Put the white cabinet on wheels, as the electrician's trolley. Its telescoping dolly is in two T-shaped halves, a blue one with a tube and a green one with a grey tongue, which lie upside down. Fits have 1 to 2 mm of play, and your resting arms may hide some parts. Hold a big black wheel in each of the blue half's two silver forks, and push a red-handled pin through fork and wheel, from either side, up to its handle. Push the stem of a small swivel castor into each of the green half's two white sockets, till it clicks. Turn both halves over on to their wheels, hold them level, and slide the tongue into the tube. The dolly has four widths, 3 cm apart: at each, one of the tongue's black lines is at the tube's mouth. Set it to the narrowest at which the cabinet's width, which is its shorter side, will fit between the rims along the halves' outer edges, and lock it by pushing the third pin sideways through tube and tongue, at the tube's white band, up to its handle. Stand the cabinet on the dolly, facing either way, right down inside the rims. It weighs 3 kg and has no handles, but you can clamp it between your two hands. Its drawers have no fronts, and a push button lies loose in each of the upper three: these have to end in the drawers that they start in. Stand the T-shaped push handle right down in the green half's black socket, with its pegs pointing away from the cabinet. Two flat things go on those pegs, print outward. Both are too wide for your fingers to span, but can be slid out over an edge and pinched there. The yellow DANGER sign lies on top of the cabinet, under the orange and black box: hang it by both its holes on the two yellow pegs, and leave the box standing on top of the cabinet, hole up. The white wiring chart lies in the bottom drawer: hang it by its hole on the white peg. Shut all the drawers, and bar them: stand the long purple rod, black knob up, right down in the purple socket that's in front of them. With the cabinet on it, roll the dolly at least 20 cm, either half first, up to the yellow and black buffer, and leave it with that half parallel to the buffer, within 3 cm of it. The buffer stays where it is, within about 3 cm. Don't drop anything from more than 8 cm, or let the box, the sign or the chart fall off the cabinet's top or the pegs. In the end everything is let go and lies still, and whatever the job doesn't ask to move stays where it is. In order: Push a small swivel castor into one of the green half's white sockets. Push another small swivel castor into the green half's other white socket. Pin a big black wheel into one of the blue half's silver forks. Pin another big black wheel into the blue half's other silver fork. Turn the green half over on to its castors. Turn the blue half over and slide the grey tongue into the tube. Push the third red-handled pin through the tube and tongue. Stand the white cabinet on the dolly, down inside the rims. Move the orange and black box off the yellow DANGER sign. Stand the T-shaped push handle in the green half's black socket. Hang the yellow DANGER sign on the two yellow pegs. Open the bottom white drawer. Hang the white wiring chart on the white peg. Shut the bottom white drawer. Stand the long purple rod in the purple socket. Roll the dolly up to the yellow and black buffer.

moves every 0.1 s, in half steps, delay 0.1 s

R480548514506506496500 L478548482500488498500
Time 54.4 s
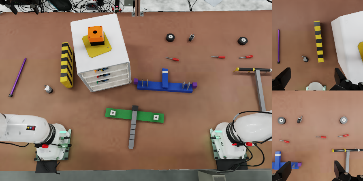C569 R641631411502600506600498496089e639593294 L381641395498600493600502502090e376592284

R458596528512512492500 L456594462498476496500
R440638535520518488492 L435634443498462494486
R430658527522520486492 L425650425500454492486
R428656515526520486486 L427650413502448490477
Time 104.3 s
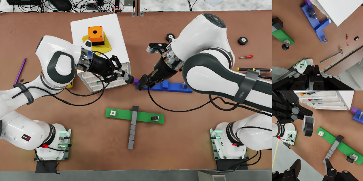C569 R511660318448584484576555536055e640594258 L490672336576565501537455581010e371597245

R475478590478522550500
R454492554480516540500
R440500517488506526500
R434500497494498516500
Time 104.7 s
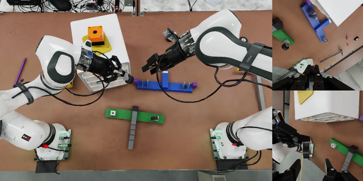C569 R512660334427566485564575516055e642593260 L490672336576565501537455581010e371597245

R438494491498494510500
R442488489500492508500
R448480492502492508500
R454474496502492508500
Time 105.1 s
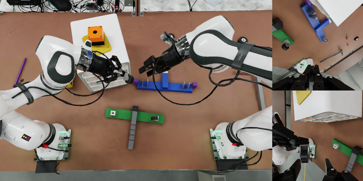C569 R509664333426565484563576514055e640593263 L490672336576565501537455581010e371597245

R456470496502494508500
R458468498500494508500
R458468496500494508500
R458468496500492508500
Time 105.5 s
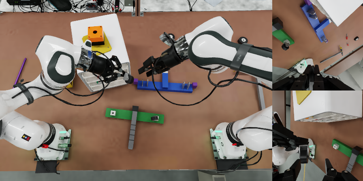C569 R508664333425565484563576514055e640593264 L490672336576565501537455581010e371597245

R462472498500494508500
R470478502500494506500
R482488506
R494494506
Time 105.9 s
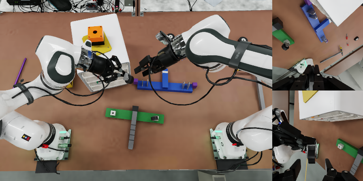C569 R504661332424563482561578516055e638592266 L490672336576565501537455581010e371597245

R502498502
R506498498
R506496496
R506496494
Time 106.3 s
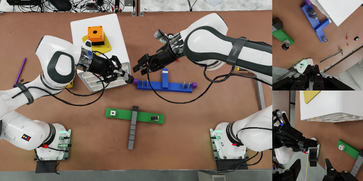C569 R503661334424562482560578516055e637592268 L490672336576565501537455581010e371597245

R506498494
R506498494
R506498494
R506498496
R506498496
R506498496
R506498498
R506498498
R506498498
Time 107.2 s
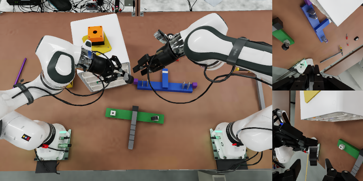C569 R503661333424562481560578516055e638592268 L490672336576565501537455581010e371597245

R506500498
R506502498
R506504498
R504504500
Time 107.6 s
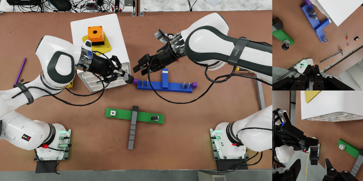C569 R503660333424562482560579517055e638592267 L490672336576565501537455581010e371597245

hold
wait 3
R480514498
R466526494500502498500
R454534492
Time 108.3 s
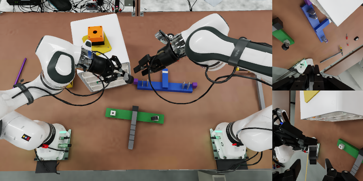C569 R503661332424562482560578516055e638592267 L490672336576565501537455581010e371597245

R446540494502504498500
R444540497
R448538502
R452534504
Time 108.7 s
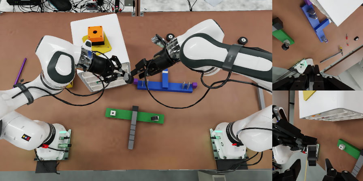C569 R500664330424563483561578516055e637592268 L490672336576565501537455581010e371597245

R456526506
R454522508
R454520508
R452518508502502500500
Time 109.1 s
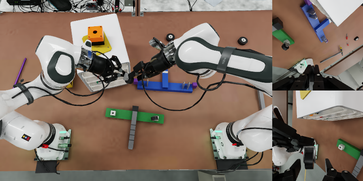C569 R498667329424563483561577515055e635592269 L490672336576565501537455581010e371597245

R452518508
R456514508
R460510508
R464508510
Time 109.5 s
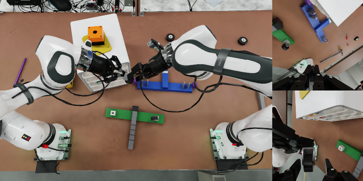C569 R496669329425564484562577516055e634592270 L490672336576565501537455581010e371597245

R466506510
R470508508498500500460
R478510506498500500460
R486508504498500500460
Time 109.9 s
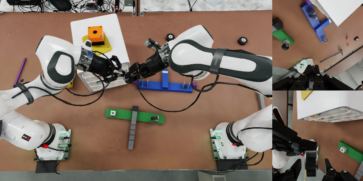C569 R493669330424563485561577516044e632592272 L490672336576565501537455581010e371597245

R496504502498500500464
R502502500500500500471 L502496500
R504500500500500500471 L504494500
R504500500502500500471 L504494500
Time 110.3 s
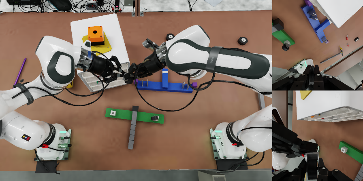C569 R491670330424563484561577515029e630592274 L490673336576565502537455581010e371597246

L504494500
L504494500
L504494500
L504494500
L504494500
L504494500
L504494500
L504494500
L504494500
L504494500
L504494500
L504494500
L502496500500500500530
L500498502500500500530
L480482502500500500530
R504500500 L458470498500500500519
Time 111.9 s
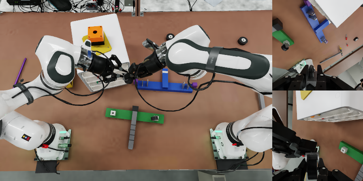C569 R491670330424563484561577515029e630592274 L490672337576565502536454581027e371597245

R506500504 L436458493498500502506
R506500502 L416450491
R506500500 L390458515498498524505
R506500498 L370472543498496544506
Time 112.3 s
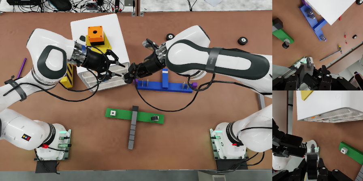C569 R491670330424563485561577516029e630592274 L485665338576565501539454580040e369598242

R530486476496500498490 L371498575497494558510
R552472454492502496490 L385516597495492562505
R547492426472510484490 L413530589494494550500
R535514402452520472490 L439536579492496540500
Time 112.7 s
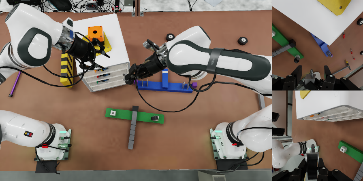C569 R493670328425564483562577514029e631592273 L467660347557582504548463579050e372599239

R495560404442526461490 L459538558490498526500
R459600414440528455490 L468534542490498520500
R427626429442526453490 L472530528490498514500
R402642447444526453490 L472524520492498512500
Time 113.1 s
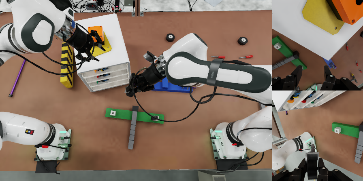C569 R493677314433570474574566485029e630593273 L462662356546589503552470580050e377596247

R382646463446528454490 L476522510494496510500
R372646469446530456490 L480522504494496508500
R372650471450530456490 L482522500494496506500
R376652471454530458490 L482524500494496506500
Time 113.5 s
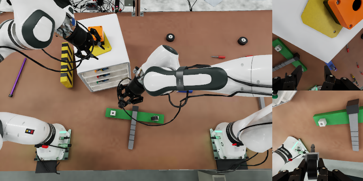C569 R481699307446576464583539460029e614597289 L461662358545589503553471580050e377595249

R396644477462526462490 L482524500494496506500
R414634485470522466490 L482524500494496506500
R440608495478516474490 L484522500494498506500
R458584500486512482490 L490518500496498504500
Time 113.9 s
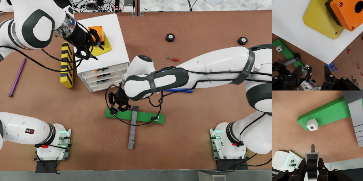C569 R469721303456578455582514444029e597609304 L459663358543590502553473581050e378595249

R474556502492508488490 L496512498
R482538502498504492490 L498506498
R488526500500502494490
R488522498
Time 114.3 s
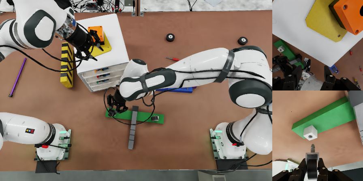C569 R466731303458577452580507441029e590616308 L458665358542591501552475581050e378595250

R490516498
R490512498
R490510498
R488508498
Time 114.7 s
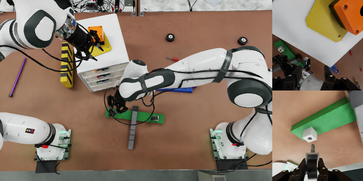C569 R466732303458577452580507441029e589617309 L458665358542591501552475581050e378595250

R488506498
R490506498
R492506500
R496504500
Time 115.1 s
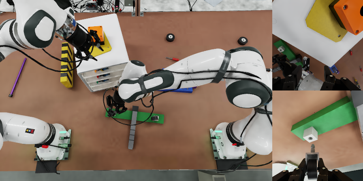C569 R465733303459578453580506441029e589618309 L458665358542591501552475581050e378595250

hold
hold
hold
R504496500
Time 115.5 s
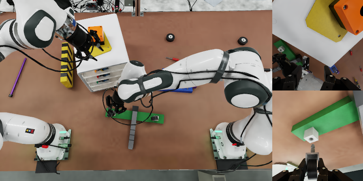C569 R464733303459578453580506440029e588619309 L458665358542591501552475581050e378595250

R504498500
R504498500
R504498500
R504498500
R504498500
R504498500
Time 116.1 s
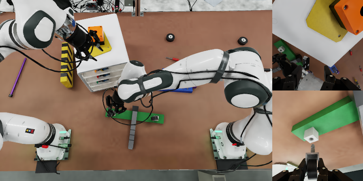C569 R464733303459578453580506440029e588619309 L458665358542591501552475581050e378595249

R504498500
R504498500
R504498500
R504498500
R504498500
R504498500
R504498500
R502502502
R500508504
R500512506
R498518508500500498490
R498518506
R496516504
R494514500
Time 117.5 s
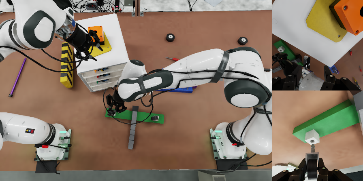C569 R465734305460579454580506440029e588619309 L458665358542591501552475581050e378595249

R494514496
R494514496
R494514496
R492512496
R492508498
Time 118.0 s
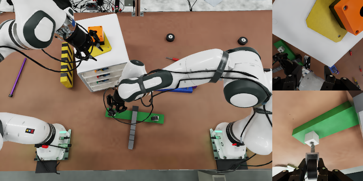C569 R465735305460579454580505440029e588619309 L458665358542591501552475581050e378595249

R490502498
R490498500
R492496500
R496496500
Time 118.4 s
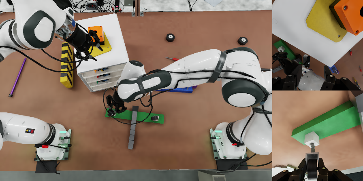C569 R464736304460579453580505440029e587620310 L458665358542591501552475581050e378595249

hold
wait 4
R502506502
R502512502
R502514502
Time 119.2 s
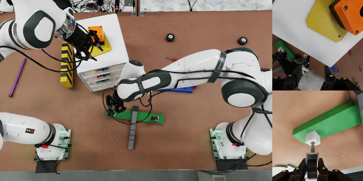C569 R464736304460579453580505440029e587620310 L458665358542591501552475581050e378595249

R502518502
R500520502
R498518502
R498522504
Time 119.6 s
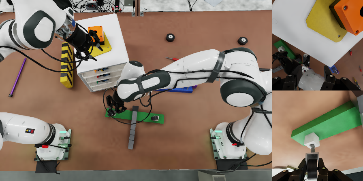C569 R464737304460579453580504440029e586621310 L458665358542591501552475581050e378595249

R500528504
R500528504
R502532504
R500532506
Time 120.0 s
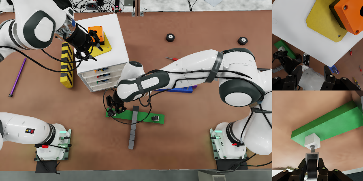C569 R464739304461579452580503440029e586622311 L458665358542591501552475581050e378595249

R498526506
R498524506
R496524506
R496522506
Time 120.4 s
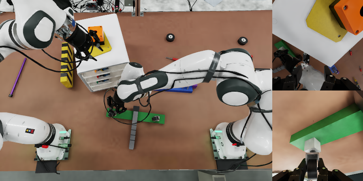C569 R464742305461579452580502439029e585624312 L458665358542591501552475581050e378595249

R496518506
R496514504
R496510504
R496510504
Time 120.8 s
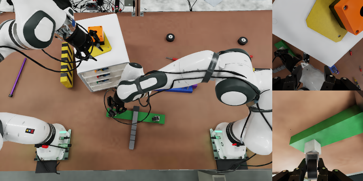C569 R464743305461579452580502440029e584625312 L458665358542591501552475581050e378595249

R496510504
R498510504
R498510504
R500510504
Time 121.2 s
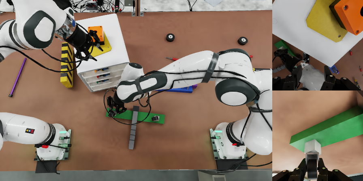C569 R464743305461579453580504441029e584625312 L458665358542591501552475581050e378595249

R500510504
R500510504
R502504502
R504500500
R504500500500500500521
R504500500500500500521
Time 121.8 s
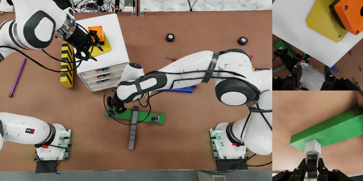C569 R464743305461579453580505441029e584625312 L458665358542591501552475581050e378595249

R504500500500500500521
R504498498500500500513
R504494496
R504492496
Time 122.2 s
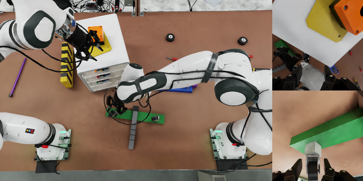C569 R464745305460579453580505441049e584625312 L458665358542591501552475581050e378595249

R504490496
R504490496
R504490496
R504490496
R504490496
R512464506
R520438514
R534400516502500494500
R548372518506502490500
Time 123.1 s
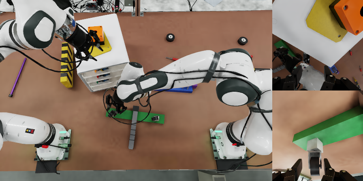C569 R463740306460579453581507441049e586622311 L458665358542591501552475581050e378595249

R566348505516502480500
R580336489526502472500
R604338493532504468500
R622346505534506466500
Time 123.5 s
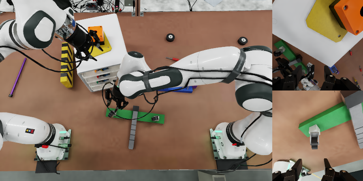C569 R468718307466584459582505443049e595611303 L458665358542591501552475581050e378595249

R644370539532506468500
R655392571530506470500
R661418599528506474500
R659434613524506478500
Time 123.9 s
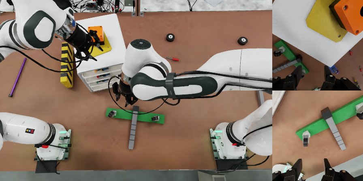C569 R486695311478594473582503443049e610599291 L458665358542591501552475581050e378595250

R657448621520506480500 L552518498506512506500
R653454623518506482500 L600536495514522510500
R651460625516502484500 L646546491520534518506
R647464627514500486500 L668550492524540524506
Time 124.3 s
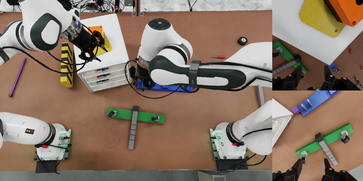C569 R508686328486598483581502441049e622594285 L466667357541591503558472577050e379595252

R645468629514500488500 L672550496524542526510
R643470631512500490500 L670550502522542524500
R643472633510500490500 L666558506520542524507
R643474633508500492500 L664566507518542524500
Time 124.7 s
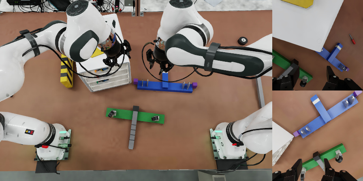C569 R528680348490599489581501441049e628593283 L491675354530595509577471556060e387593267

R639476633506498494500 L662578507514540522506
R637476635504498494500 L664586507512538520500
R633474633 L660598507510538520506
R627472635 L658608505508536520500
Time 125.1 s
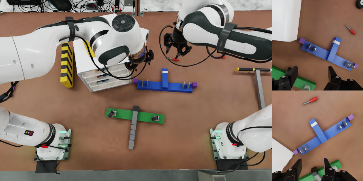C569 R549677368492599492581502441049e632592284 L513687353519597514591477534066e396596291

R607474619 L644618505506534522500
R589480607 L634620509508532524500
R563490589 L622624517510532524500
R547496574498498494500 L612622521512530524500
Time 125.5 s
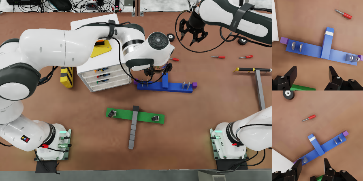C569 R566672384491599493581503441049e634592286 L535707351512598514598486513069e414612311

R531500560498498494500 L590614525510528522500
R526500548498498494500 L572604531510526518500
R522500542498500494500 L548578536508518514500
R522498538498500494500 L528556538508514510500
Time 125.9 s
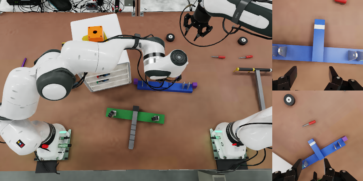C569 R571671390491599493581503441049e633593289 L548728351504599517600497497069e431630316

R522498538498498494500 L514530538506508506500
R524498538498498494500 L506512534506504504500
R520500534500498494500 L502500530506500502500
R514502530500500492500 L500496526506500502500
